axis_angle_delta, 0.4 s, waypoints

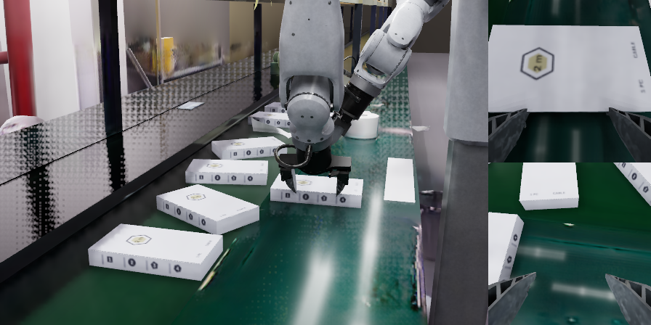R 306 -159 84, 49 6 -87, 12 -99 0, 72. L 298 59 26, 2 -49 -87, -100 -5 0, 83. Camera 154 1113 397, 26 -92 -28, -96 -27 0

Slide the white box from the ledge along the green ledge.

right position: -1.8 -1.9 -0.4; rotation: 0.32 -0.95 0.04 0.5; gripper: 7.2
left position: -0.1 -1.6 0.0; rotation: -0.10 -0.23 -0.97 1.2
